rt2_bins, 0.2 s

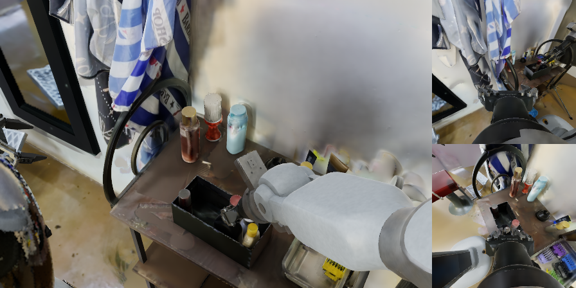R 443 34 139, 19 46 -87, 92 -39 0, 32. L 300 458 233, 75 -31 -59, -39 -92 -3, 102. Camera 17 -229 947, 54 38 -75, 58 -82 0

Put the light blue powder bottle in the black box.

0 139 135 147 128 129 128 97 128 128 128 128 128 128 0
